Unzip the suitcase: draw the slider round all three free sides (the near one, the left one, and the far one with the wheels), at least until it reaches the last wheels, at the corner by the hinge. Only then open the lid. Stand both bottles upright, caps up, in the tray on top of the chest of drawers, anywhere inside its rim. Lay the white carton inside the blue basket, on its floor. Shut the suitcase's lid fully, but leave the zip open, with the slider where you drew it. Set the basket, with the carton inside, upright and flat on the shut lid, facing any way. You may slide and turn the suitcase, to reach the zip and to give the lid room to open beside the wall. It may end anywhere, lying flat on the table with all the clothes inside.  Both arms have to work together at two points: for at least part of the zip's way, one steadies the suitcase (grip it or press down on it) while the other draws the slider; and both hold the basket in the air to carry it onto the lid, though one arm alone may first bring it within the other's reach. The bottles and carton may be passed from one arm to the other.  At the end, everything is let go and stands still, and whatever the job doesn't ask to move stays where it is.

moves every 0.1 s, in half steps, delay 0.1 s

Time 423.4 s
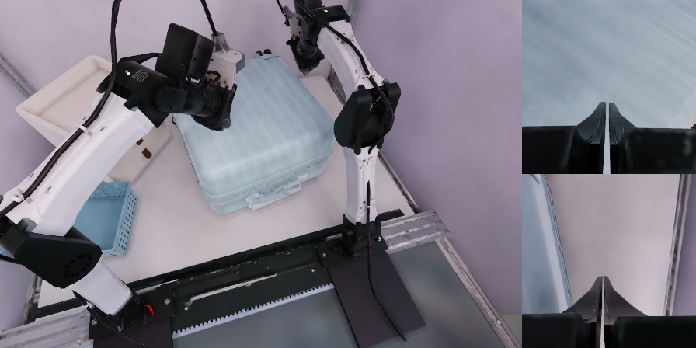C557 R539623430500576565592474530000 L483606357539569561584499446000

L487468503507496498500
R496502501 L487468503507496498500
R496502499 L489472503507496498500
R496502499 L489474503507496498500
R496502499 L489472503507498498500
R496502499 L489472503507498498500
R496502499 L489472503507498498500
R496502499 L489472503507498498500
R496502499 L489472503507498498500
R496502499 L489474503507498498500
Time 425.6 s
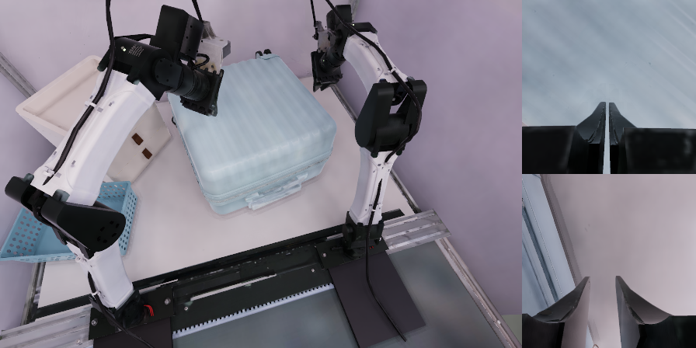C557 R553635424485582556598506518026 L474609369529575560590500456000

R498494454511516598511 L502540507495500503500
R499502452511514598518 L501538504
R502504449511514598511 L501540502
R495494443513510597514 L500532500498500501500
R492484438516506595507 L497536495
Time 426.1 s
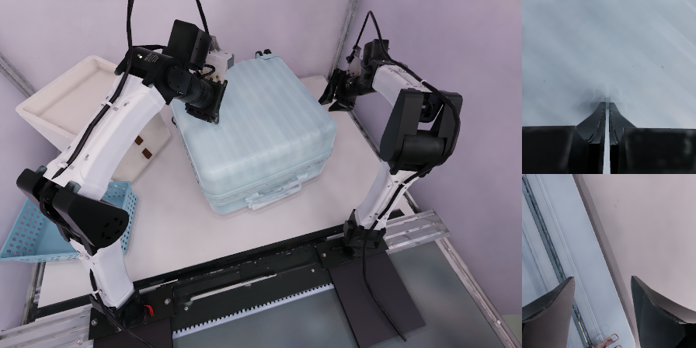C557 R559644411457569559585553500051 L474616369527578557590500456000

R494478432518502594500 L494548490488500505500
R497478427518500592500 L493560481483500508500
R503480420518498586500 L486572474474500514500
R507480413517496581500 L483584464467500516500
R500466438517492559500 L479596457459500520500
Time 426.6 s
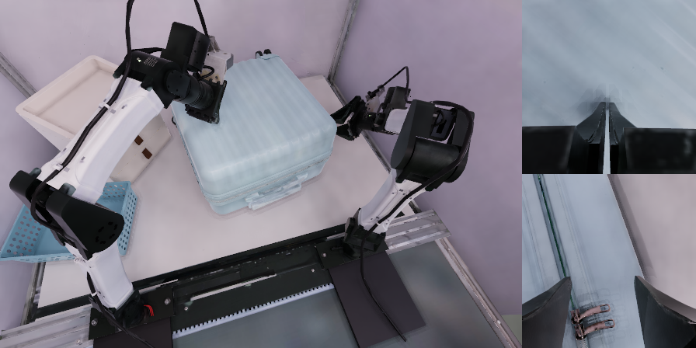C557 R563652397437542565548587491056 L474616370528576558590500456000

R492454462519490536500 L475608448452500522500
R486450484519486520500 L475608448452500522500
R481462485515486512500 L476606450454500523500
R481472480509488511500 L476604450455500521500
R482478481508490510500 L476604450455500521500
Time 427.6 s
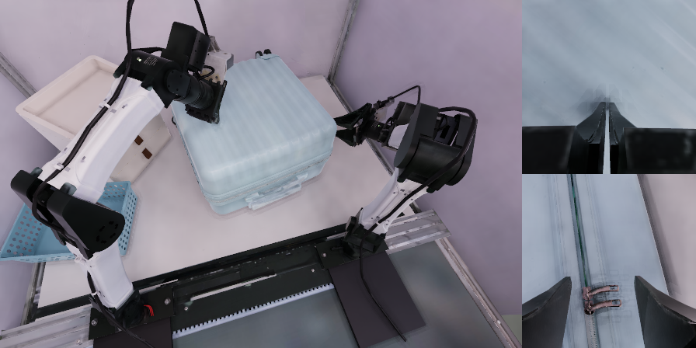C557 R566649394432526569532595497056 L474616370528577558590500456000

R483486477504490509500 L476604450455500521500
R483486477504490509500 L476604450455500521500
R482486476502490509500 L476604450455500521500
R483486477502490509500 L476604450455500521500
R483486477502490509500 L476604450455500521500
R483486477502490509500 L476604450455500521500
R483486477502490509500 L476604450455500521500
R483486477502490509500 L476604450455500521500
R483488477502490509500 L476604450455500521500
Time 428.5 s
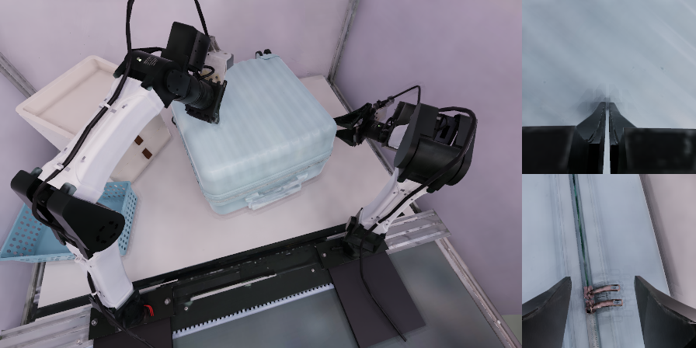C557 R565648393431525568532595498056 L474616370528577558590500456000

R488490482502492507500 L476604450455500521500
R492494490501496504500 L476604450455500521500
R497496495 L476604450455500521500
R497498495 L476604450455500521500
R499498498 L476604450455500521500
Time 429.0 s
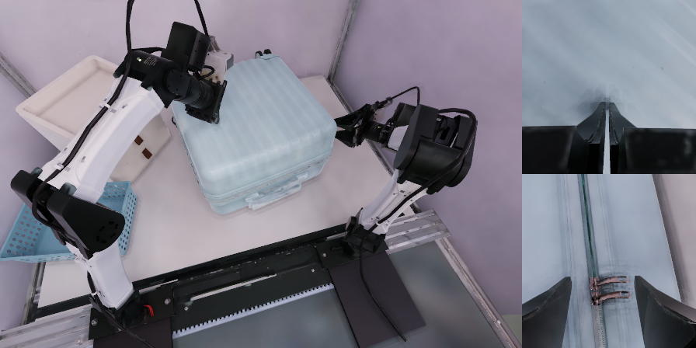C557 R564647391428522566529596499056 L474616370528577558590500456000

L476604450455500521500
L476604450455500521500
L476604450455500521500
R493496494503496503500 L476604450455500521500
R488496491505492504500 L476604450455500521500
R486496490507490504500 L476604450455500521500
R484494489509486505496 L476604450455500521500
R482496489511486505500 L476604450455500521500
R482498489509486505500 L476604450455500521500
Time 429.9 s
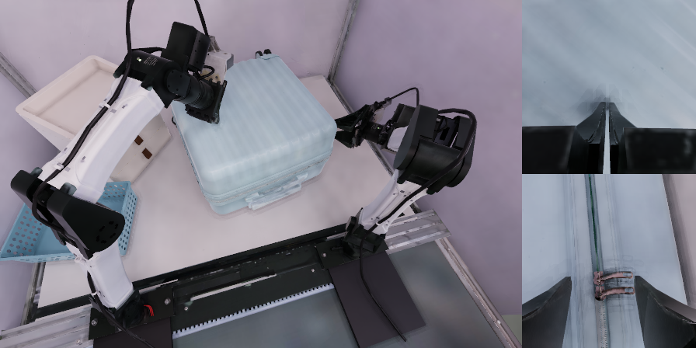C557 R562646390425519564527596503054 L474616370528577558590500456000

R480504490509486505500 L476604450455500521500
R478506490507486504500 L476604450455500521500
R479508492505488504500 L476604450455500521500
R479514492501492502500 L476604450455500521500
R479516492499494502500 L476604450455500521500
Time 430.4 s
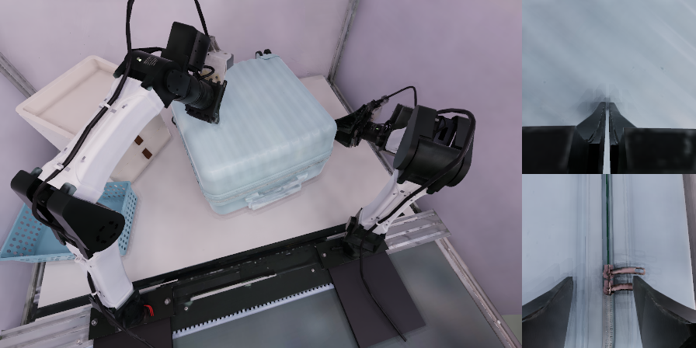C557 R560644388421514560525596511053 L474616370528577558590500456000

R481518493 L476604450455500521500
R481516495 L476604450455500521500
R480514497 L476604450455500521500
R482514497 L476604450455500521500
R482514497 L476604450455500521500
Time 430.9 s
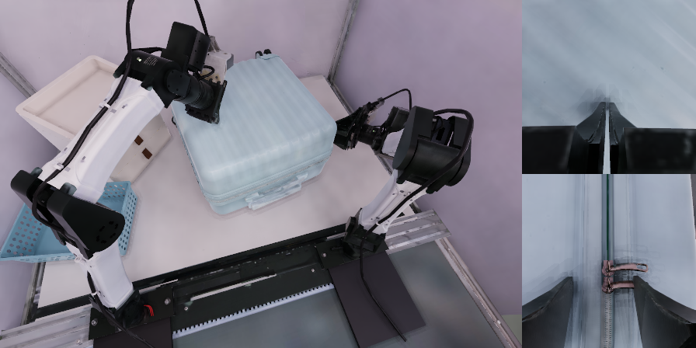C557 R557646386420513558524597511053 L474616370528577558590500456000

R500500500 L476604450455500521500
R500500500500500500500 L476604450455500521500
L476604450455500521500
L476604450455500521500
L476604450455500521500
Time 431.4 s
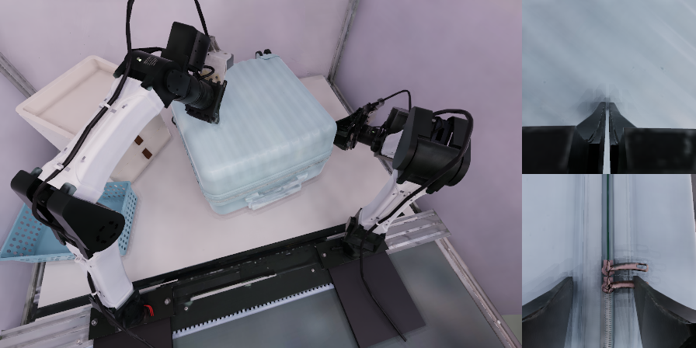C557 R557646386420513559523597511053 L474616370528577558590500456000

R497506503 L476604450455500521500
R496512507 L476604450455500521500
R496510507 L476604450455500521500
R496512507 L476604450455500521500
R496512505 L476604450455500521500
R496514505 L476604450455500521500
R496514505496500501495 L476604450455500521500
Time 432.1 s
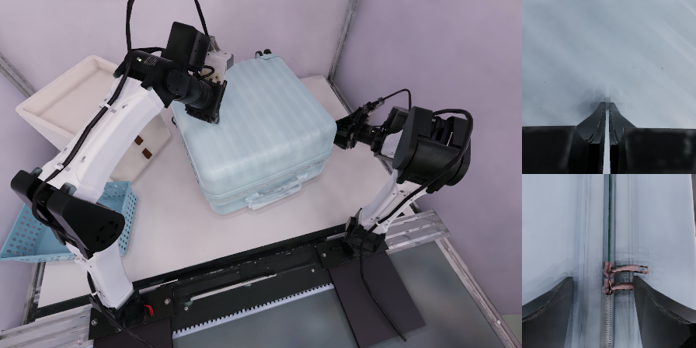C557 R557645386420512559524596513053 L474616370528577558590500456000

R496514505496500501495 L476604450455500521500
R496512505496500501490 L476604450455500521500
R496512505496500501490 L476604450455500521500
R496512505496500501490 L476604450455500521500
R496514505496500501490 L476604450455500521500
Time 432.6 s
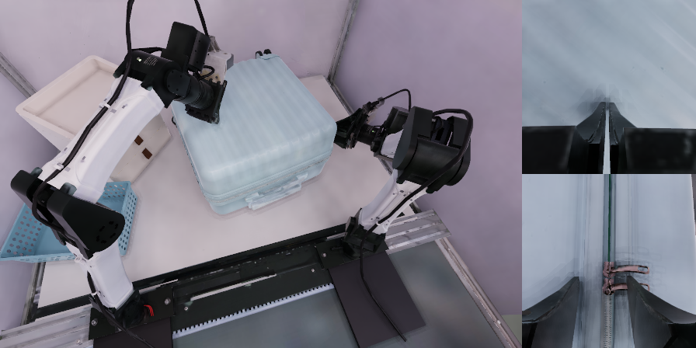C557 R557645386420512559524596513040 L474616370528577558590500456000

R496512505496500501490 L476604450455500521500
R496512505498500501490 L476604450455500521500
R499508504498500501490 L476604450455500521500
R499508504498500499490 L476604450455500521500
R499508504498500499490 L476604450455500521500
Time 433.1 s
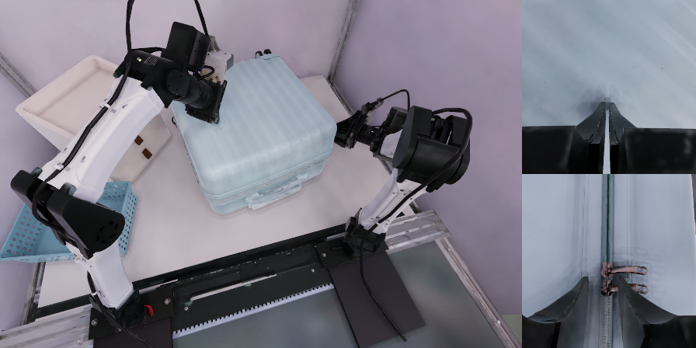C557 R556646386420512558524596513023 L474616370528577558590500456000

R499508504498500499490 L476604450455500521500
R499506502498500501491 L476604450455500521500
R499502502499500502492 L476604450455500521500
R498500501500498500494 L476604450455500521500
R498500501500498500495 L476604450455500521500
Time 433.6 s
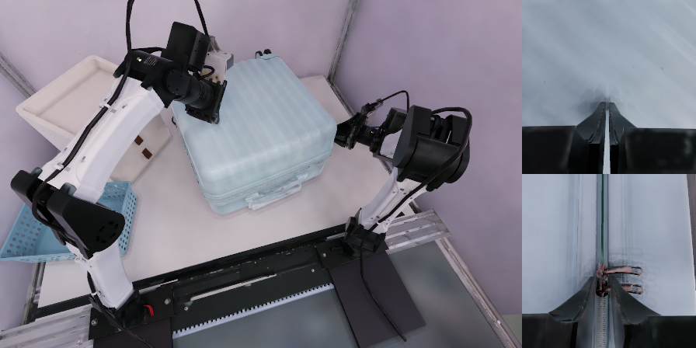C557 R556647387420513559524596512013 L474616370528577558590500456000

R498500501500498500495 L476604450455500521500
R509498474496500505505 L476604450455500521500
R521498446495500509500 L476604450455500521500
R520498441493500511500 L476604450455500521500
R519496431492496512500 L476604450455500521500
R518494432493494517500 L476604450455500521500
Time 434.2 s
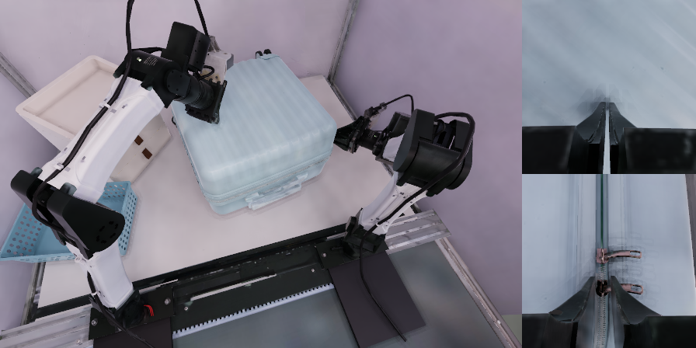C557 R558647383421513560524597510013 L474616370528577558590500456000

R515492429490498520500 L476604450455500521500
R511492428490502522500 L476604450455500521500
R503490435488504522500 L476604450455500521500
R496490439488502522500 L476604450455500521500
R491488442485500523500 L476604450455500521500
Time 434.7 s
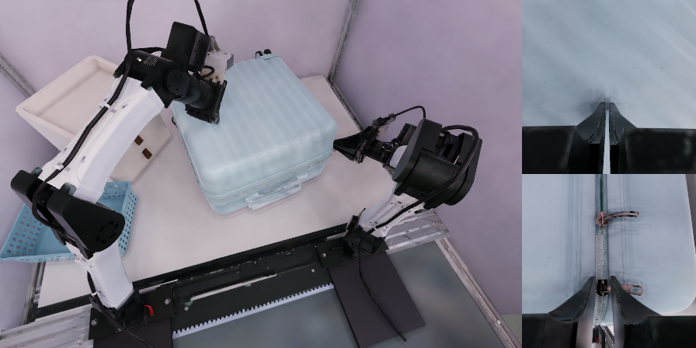C557 R562647374424511564521598507013 L474616370528577558590500456000

R485488440485498525500 L476604450455500521500
R481488439485498525500 L476604450455500521500
R477486440487498525500 L476604450455500521500
R475486441487496525500 L476604450455500521500
R470486442487494525500 L476604450455500521500
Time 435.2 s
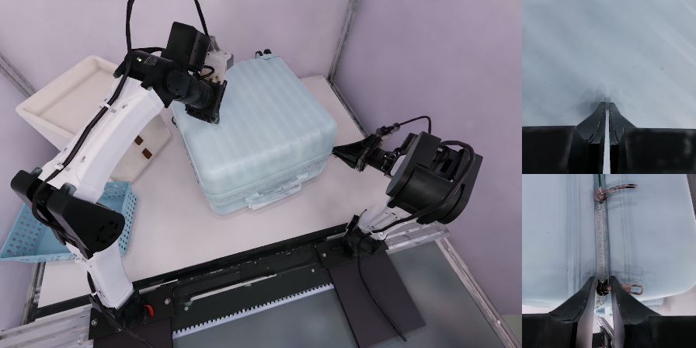C557 R562647367427512568519598503013 L474616370528577558590500456000

R469486446487494525500 L476604450455500521500
R467486447487494524500 L476604450455500521500
R462486448488494522500 L476604450455500521500
R461486452486496521500 L476604450455500521500
R458486455485496519500 L476604450455500521500
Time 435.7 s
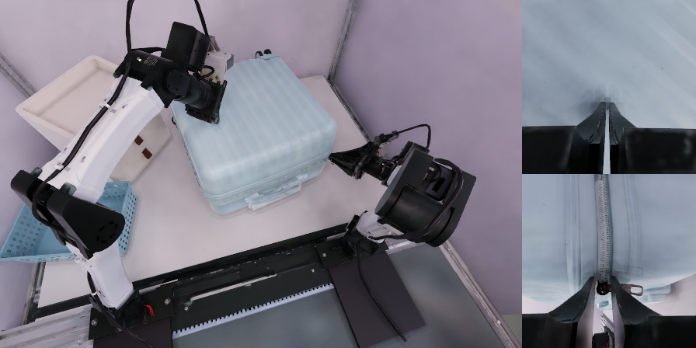C557 R559647361429513569518598501013 L474616369528577558590500456000

R454488456485496517500 L478604452455500521500
R448488461484490512500 L478604452455500521500
R444488462483486510500 L478604452457498521500
R440490461481486507500 L478604452457498521500
R438492460482488505500 L478604452457498521500
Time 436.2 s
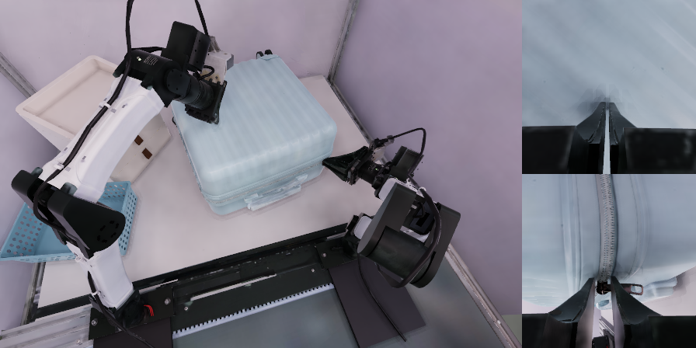C557 R553647357431518570522597497013 L474616369528577557590500456000

R438492460483492502500 L477604454457498521500
R438494460481494501500 L477604454457498521500
R440496461479496502500 L478604452457500521500
R440496461477496502500 L478604452457500521500
R444498462477498502500 L478604452457498521500
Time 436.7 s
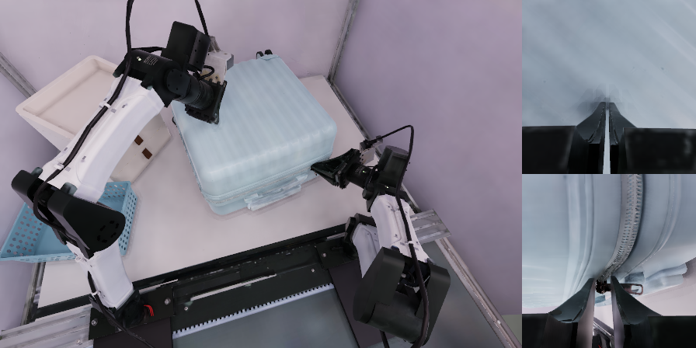C557 R543647352434527569532594493013 L474616369528577557590500456000

R446498463479498502500 L477604454457498521500
R450498464481500503500 L477604454457498521500
R452498464482498504500 L478604452457500521500
R453498467484498504500 L477604454457500521500
R455496469486498505500 L479604455457500520500
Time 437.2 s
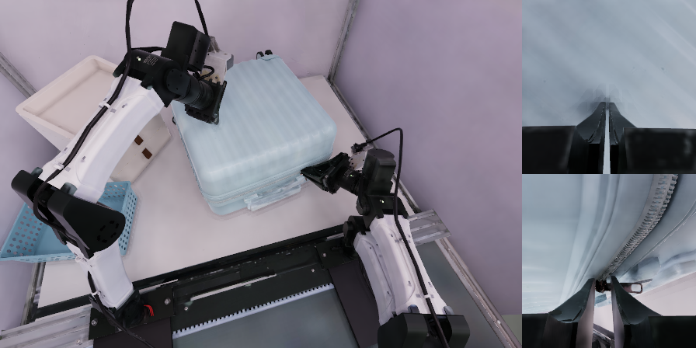C557 R536647348438534571538592488013 L474616369528577557590500456000

R455496469489498503500 L479604455457498520500
R456496470491498504500 L479604455457500520500
R458496470493498504500 L479604455457500520500
R460494472493496504500 L479604455457500520500
R458494472495496503500 L479604455457500520500
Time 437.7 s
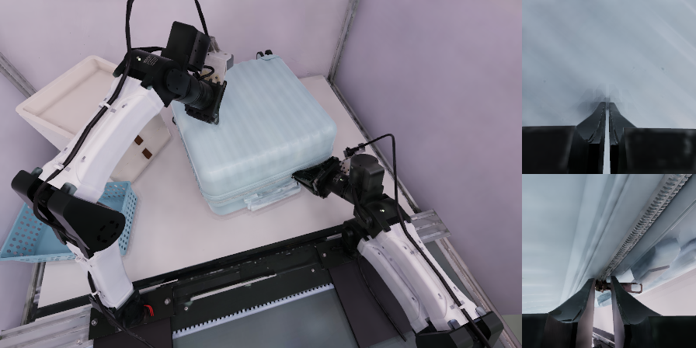C557 R529647345442537572539591485013 L474616369528577557590500456000

R456494471495494503500 L479604455457498520500
R454492471497494503500 L479604455457498520500
R454492471499494504500 L479604455457500520500
R449492467499492504500 L479604455457500520500
R445490466499490504500 L479604455457500520500
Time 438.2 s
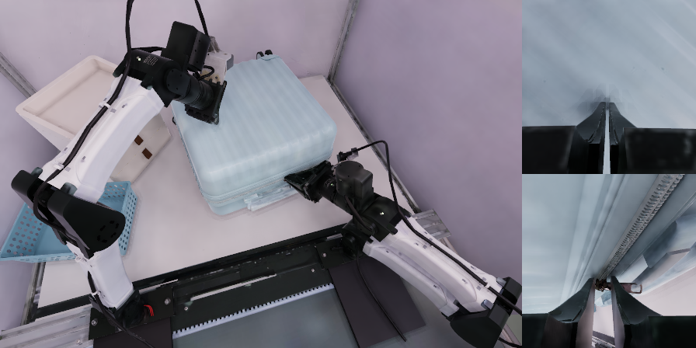C557 R524647343444537574539591484013 L474616369528577557590500456000

R437490464501488504500 L479604455457498520500
R433490463500488506500 L479604455457500520500
R428488460502488507500 L479604455457500520500
R426488459502488507500 L479604455457500520500
R422488458502488509500 L479604455457500520500
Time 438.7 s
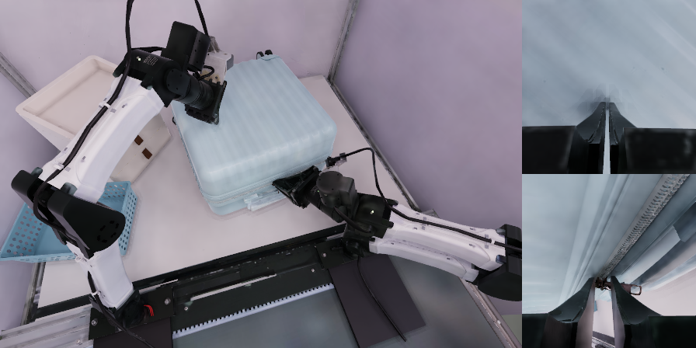C557 R515647338444536575539591486013 L474616369528577557590500456000

R419488455502488509500 L479604455457500520500
R435488464502488509500 L479604455457500520500
R439486465502490507500 L479604455457498520500
R445488466500490506500 L479604455457500520500
R445488466501490504500 L479604455457500520500
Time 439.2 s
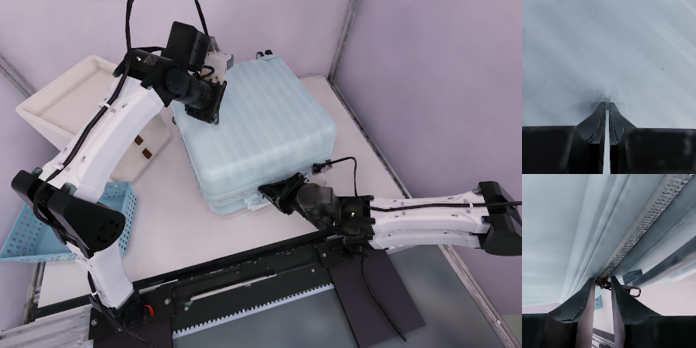C557 R505647334443532575537592489013 L474616369528577557590500456000

R452488470499490504500 L479604455457500520500
R457488474499490504500 L479604455457500520500
R461488475499490504500 L479604455457498520500
R459488474499492502500 L479604455457500520500
R461490475499492502500 L479604455457500520500
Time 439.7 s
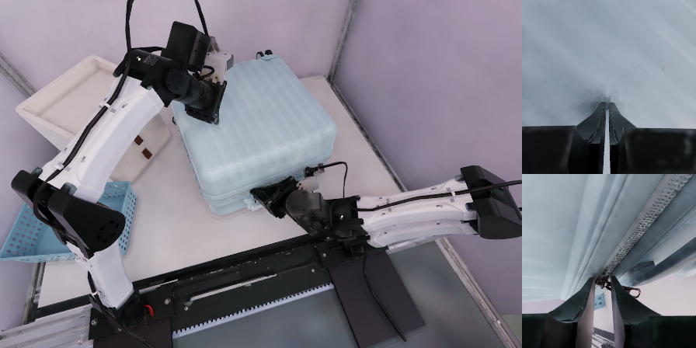C557 R500647332442531575536593489013 L474616369528577557590500456000

R461490475501492502500 L479604455457498520500
R463490477501492502500 L479604455457498520500
R466490478499492502500 L479604455457500520500
R470490480499492502500 L479604455457500520500
R478490484499492502500 L479604455457500520500
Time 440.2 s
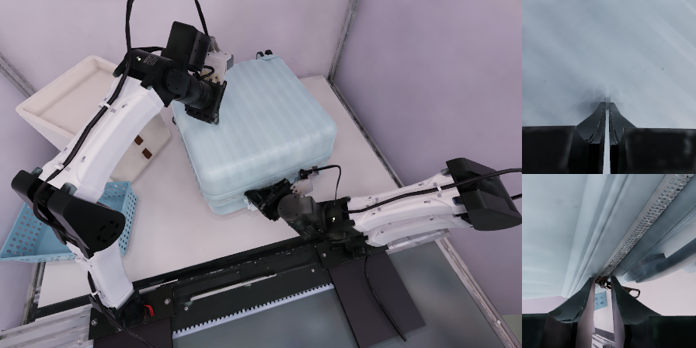C557 R496647330442530576536593490013 L474616369528577557590500456000

R483496485500492500500 L479604455457500520500
R483496485501492498500 L479604455457498520500
R483496485501492498500 L479604455457500520500
R483496485501492498500 L479604455457500520500
R483496485501492498500 L479604455457500520500
R485496486501492498500 L479604455457500521500
R485494486500494500500 L479604455457498520500
R489496489500494500500 L479604455457498520500
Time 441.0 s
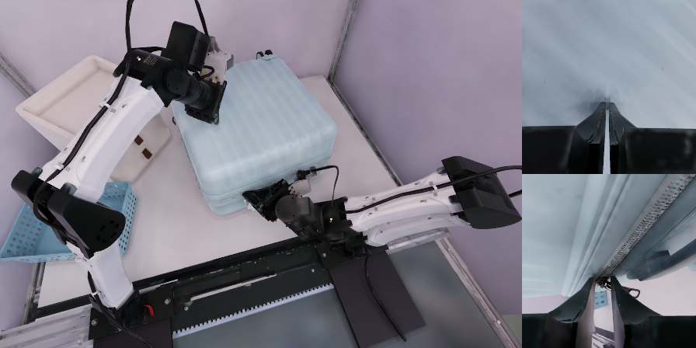C557 R495647330442530575536593490013 L474616369528577557590500456000

R489496489500494500500 L479604455457500520500
R491496489498494499500 L479604455457500520500
R491496489498494499500 L479604455457500520500
R495498495500496500500 L479604455457500520500
R502502501500498500500 L479604455457500520500
R502502501500498500516 L479604455457500520500
R501502498500498500516 L479604455457500520500
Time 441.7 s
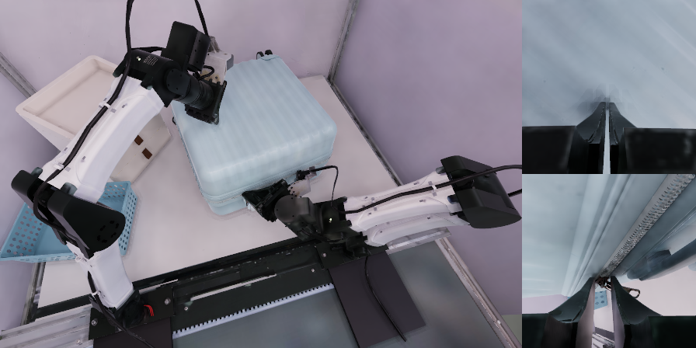C557 R495647330442530575536593490014 L474616369528577557590500456000

R502502501501500498513 L479604455457500520500
R508500510504506499500 L479604455457498520500
R510498515504508499500 L479604455457498520500
R512498518504510499500 L479604455457500520500
R512498518504510499500 L479604455457500520500
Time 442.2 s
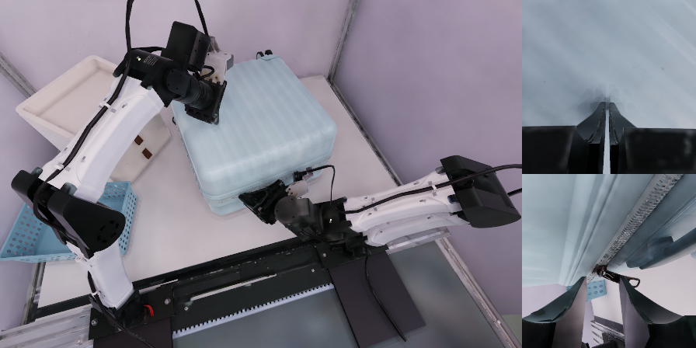C557 R493648327438532571536593490028 L474616369528577557590500456000

R514498518506510500500 L484578467469500516500
R513498520506510500500 L490550477478500511500
R519482505508508494500 L493526488490500506500
R525466490508506488500 L496504493498500501500
R535448493513498475500 L497486495509500496500
R543434510516498463500 L499468498519500491500
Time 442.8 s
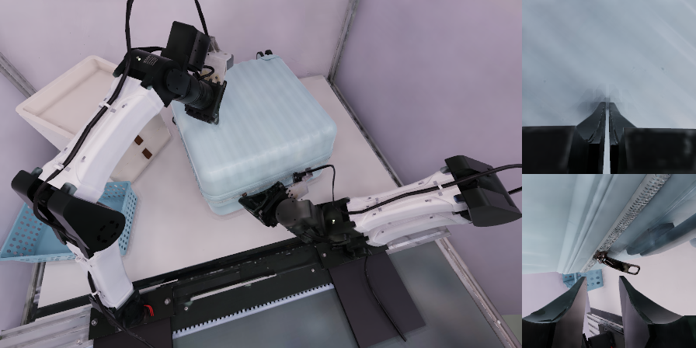C557 R493646323434533568539592492028 L474616369528577557590500456000

R559438533523496446500 L499470498519500491500
R571454538523488430500 L498470499514500493500
R584458543522484421500 L502476507512500495500
R590458541521482416500 L502490507507500498500
R594452542515482415500 L501496504
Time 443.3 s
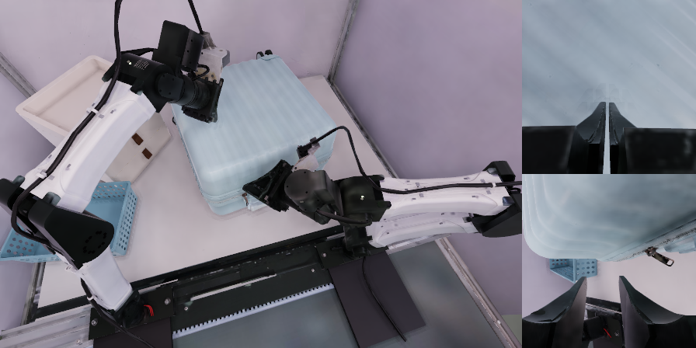C557 R498627325436541565557582505028 L473612368530573562590500456000

R595450547512482412500 L501496504
R596452566508486411495 L520472481515514504514
R595460576504488408495 L538450459528526510509
R598470591499486411490 L559450427541542515517
R599472600494484414491 L574450404553552519507
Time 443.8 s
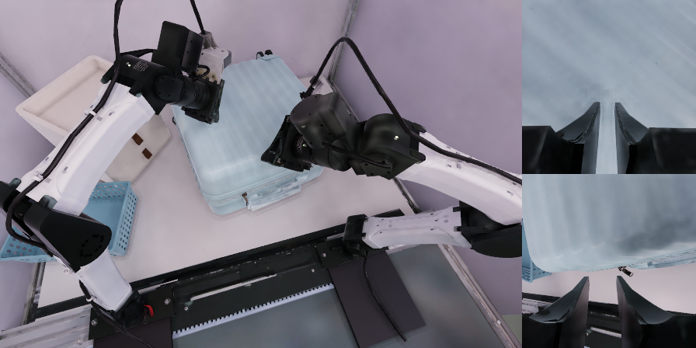C557 R509610337451560563584553514023 L474611366531571563587505452010

R596484611489480420490 L581458393560558516516
R593490614483476425493 L581462402562558515510
R587498613481470433493 L582476412564556515516
R582504609477466440495 L578490420563554519510
R583510599475462448495 L571514422564550524516
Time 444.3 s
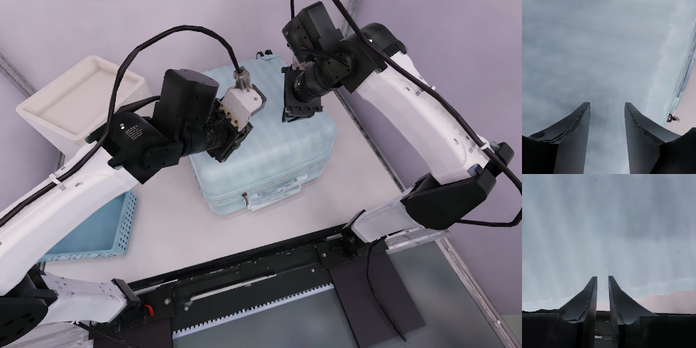C557 R519605362474580554596518520007 L489606342550555567561532428031

R583512593473460455495 L562528426565548528510
R576530572475464464500 L550544429566544530516
R565546551475470470500 L541550432568542531510
R552550516481480478500 L531566440570538532510
R539538500490488485500 L525576447570534532500
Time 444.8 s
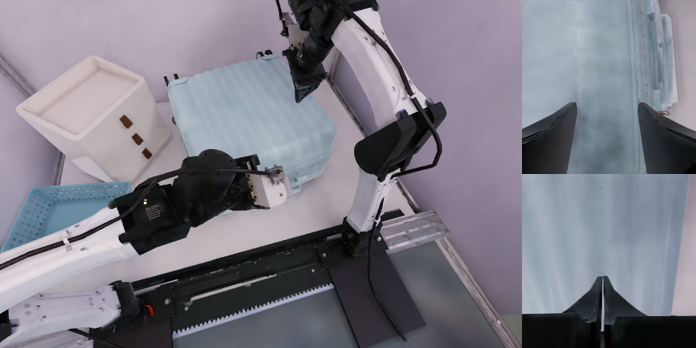C557 R527610381482591537593503537000 L499618323562546564525566429053

R533528494496496491505 L517592461566530532500
R534528497498502491500 L512598472562526531500
R534520499500504494500 L494598498556520530500
R534518497498506491500 L481598516552516529500
R537532487487506486500 L485562519538510519500
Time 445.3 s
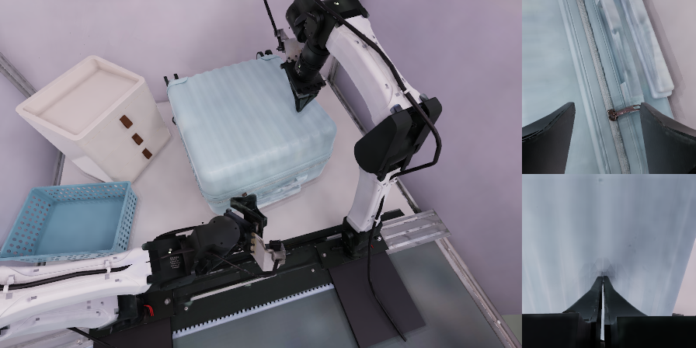C557 R528616380483594530590502543000 L499642315565542564491587452055

R542544476478506482500 L494520515528506505500
R547554465467506477500 L503482513519502493500
R554566455456506471500 L504480509511500489500
R552566454456506471500 L496496505505498495500
R551564456458506472500 L493506502
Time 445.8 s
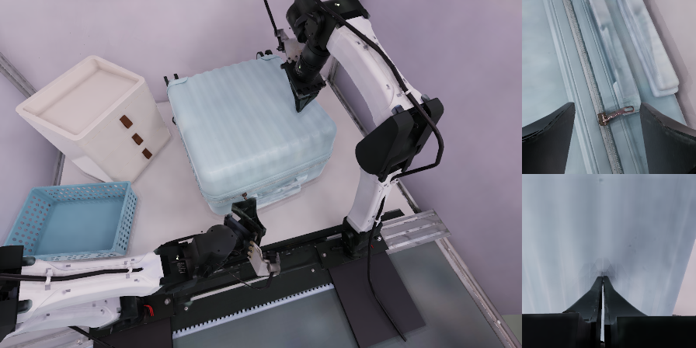C557 R528616380483594531590502543000 L499646317566536566484592465055

R551564456458506472500 L491510502
R553564456458508472500 L493510502
R553564456458508472500 L493510502
R553564456460508472500 L493510502
R551564456458506472500 L493510502
R551564456458506472500 L493510502
R553564456460508472500 L493510502
R553564456460508472500 L493510502
R553564456460508472500 L491510502
R553564456460508472500 L492512500
R553564456459508474500 L494512500
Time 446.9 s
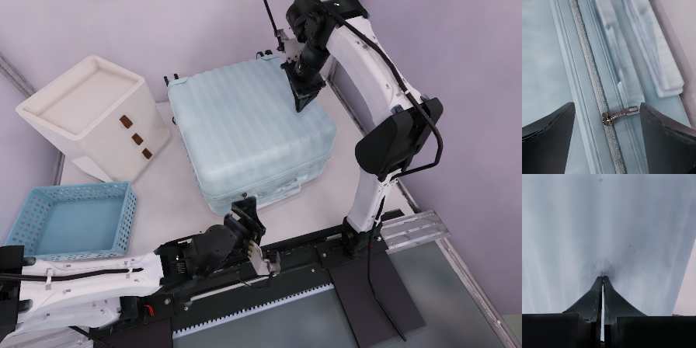C557 R528616380483594531590502543000 L498646317566535567485593466055

R553564456459508474500 L496508499
R551564456458506472500 L496508499
R549564455457506474500 L496508499
R549564455459506474500 L496510499
R551564456460506472500 L498510499
R551564456460506472500 L496510499
R551564456460506472500 L496510499
R553564456460508472500 L496510499
R553564456457508474500 L496508499
R553564456458508472500 L496508499
R551564456460506472500 L496508499
R549564455459506474500 L496508499
R551564456457506474500 L495508505
R553564456460508472500 L493508511
R551564456460506472500 L492508512
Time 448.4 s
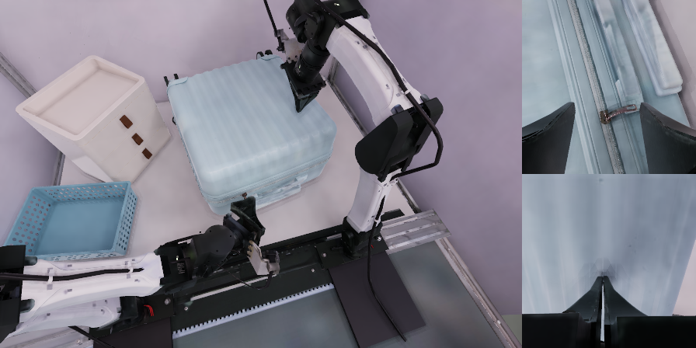C557 R528616380483594531590502543000 L498646318565535567485593466055

R549564455459506474500 L494506513
R551564456459506474500 L499506510
R553564456460508472500 L502504509498506499500
R551564456458506472500 L504504509498508499500
R551564456459506474500 L504504509498508499500
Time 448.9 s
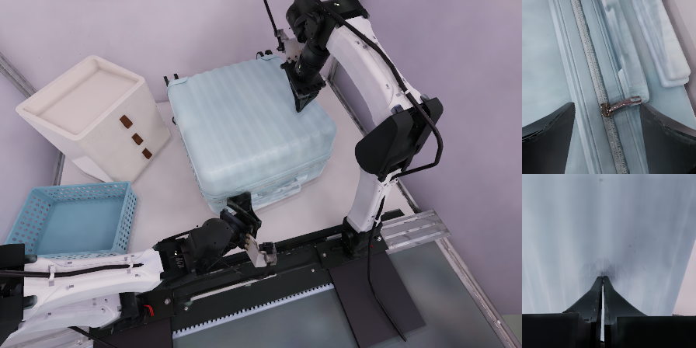C557 R528616380483594531590502543000 L495646322563535569486593466055

R551564456460506472500 L504506507498508499500
R551564456460506472500 L504506507498508499500
R551564456457506474500 L506508508498508501500
R553564456460508472500 L504508507498508501500
R553564456460508472500 L506508508500508500500
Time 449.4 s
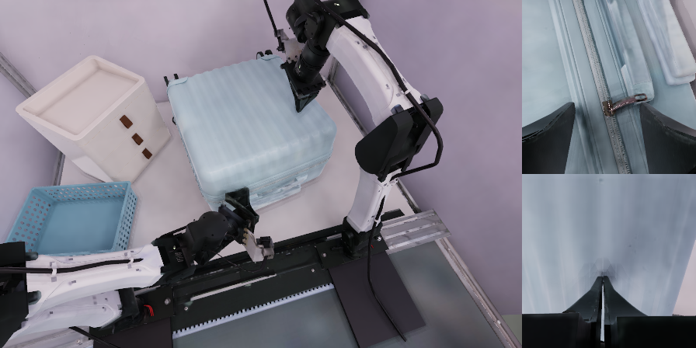C557 R528616380483594531590502543000 L494647325563536569486593465055

R549564455457506474500 L506506508500508500500
R551564456457506474500 L506506508500508500500
R551564456460506472500 L501506511
R549564455460506472500 L500500500500500500500
R551564456460506472500 L500500500500500500500
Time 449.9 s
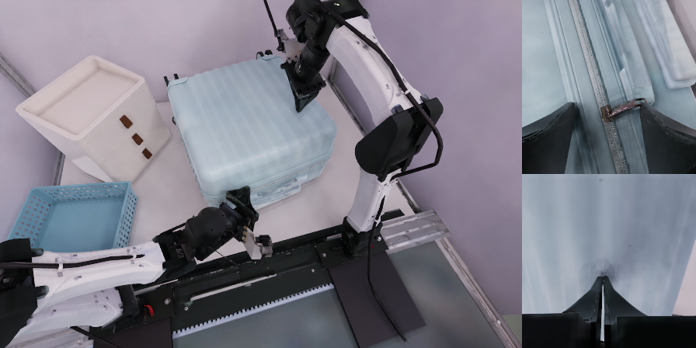C557 R528616380483594531590502543000 L495648326566536566485592465055

R553564456460508472500
R553564456458508472500
R553564456458508472500 L498500499500498500495
R553564456460508472500 L498500499500498500495
R551564456460508472500 L498500499500498500490
R551564456459506474500 L498500499500498500490
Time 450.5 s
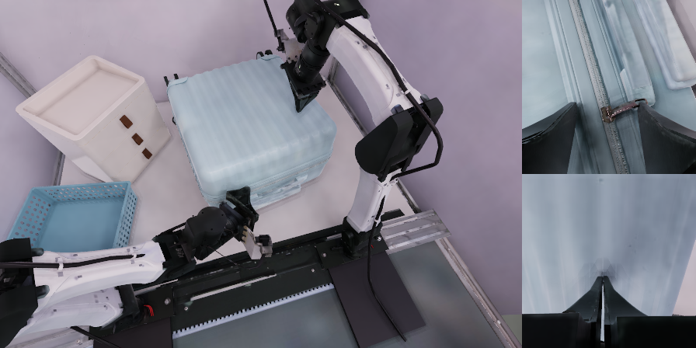C557 R528616380483594531590502543000 L495647326566536566485593465051

R553564456460508472500 L498500499500498500490
R553564458460508472500 L500500500500500500490
R551564456459506474500 L500502500500500500490
R551564456459508474500 L501502498500500500490
R551564456458506472500 L501502498500500500490
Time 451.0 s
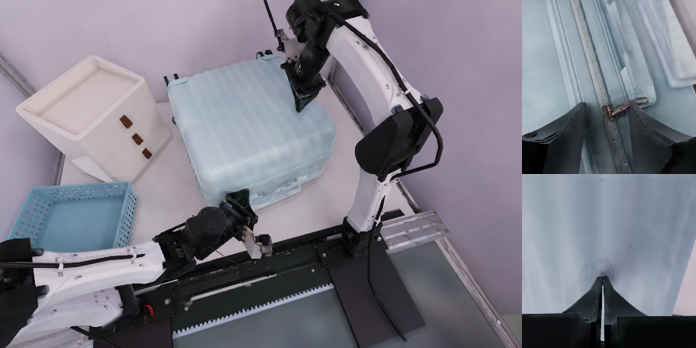C557 R528616380483594531590502543000 L494647326565535567485593465033

R551564456458506472500 L501502498498500499490
R551564456460506472500 L501502496498502499490
R553564456460508472500 L503502497498502499490
R551564456460506472500 L503502497498502499490
R553564456460508472500 L503500497498502499491
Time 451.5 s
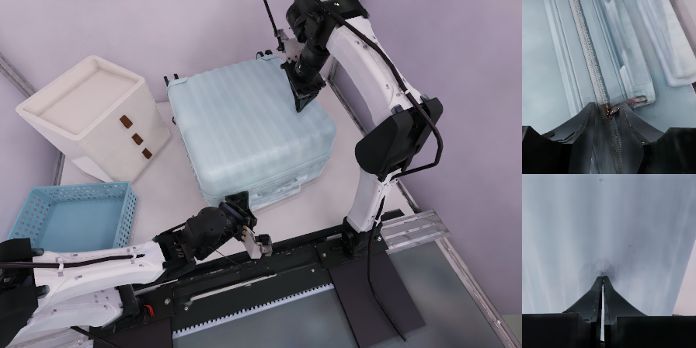C557 R528616380483594531590502543000 L494648326565536567485592465017

R553564458460508472500 L504496499501502498493
R553564456460508472500 L504494499501502498494
R553564456460508472500 L504494499501502498495
R553564456460508472500 L504494499501502498495
R553564456460508472500 L479504492504500501505
